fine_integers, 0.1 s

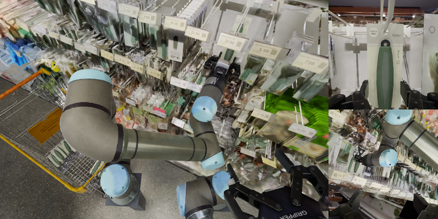R -41 -135 1504, 93 18 -33, -26 94 -23, 88. L 439 -214 1351, 91 -41 -2, -41 -91 0, 55. Camera -153 29 1822, 56 1 -83, 4 -100 1
-4125,-13545,150446,-4123,18589,-428,8759,43894,-21440,135072,20077,-4342,19686,5479

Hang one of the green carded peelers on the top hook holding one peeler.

-4118,-13544,150453,-4119,18594,-425,8760,43796,-21574,134994,20109,-4398,19658,5447
